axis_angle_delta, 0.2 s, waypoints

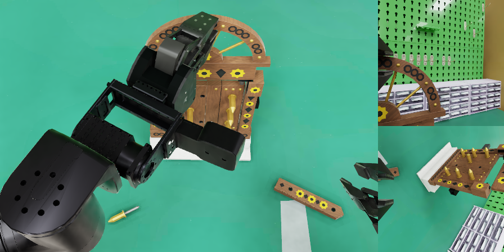R 423 -204 185, 68 45 -58, 65 -73 21, 27. L 558 37 376, 86 -51 0, 0 -1 -100, 20. Camera 140 55 832, 50 0 -86, 1 -100 0

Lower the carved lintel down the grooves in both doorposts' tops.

right position: 0.0 0.0 0.0; gripper: 2.8
left position: 0.1 0.3 -0.3; rotation: -0.99 -0.09 0.07 0.8; gripper: 0.0
